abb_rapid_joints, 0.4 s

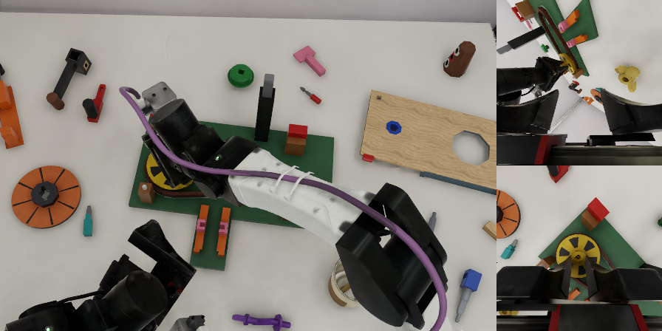R joints 49 129 100 -16 8 7, 395 115 55, 56 43 -71, 61 -79 0, 28. L joints -60 53 27 -22 -26 78, 216 148 107, 68 -30 -67, -50 48 -72, 91. Camera -12 22 863, 44 -4 -90, -1 -100 4
T_ROB_R: MoveAbsJ [48.9,128.7,100.2,-16.4,8.4,7.1], vmax, fine, tool0;
T_ROB_R: g_MoveTo 28.0;
T_ROB_L: MoveAbsJ [-59.7,53.2,26.9,-21.6,-26.0,78.2], vmax, fine, tool0;
T_ROB_L: g_MoveTo 91.0;

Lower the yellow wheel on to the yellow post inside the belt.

T_ROB_R: MoveAbsJ [48.7,129.3,98.7,-14.3,8.1,6.7], vmax, fine, tool0;
T_ROB_R: g_MoveTo 0.0;
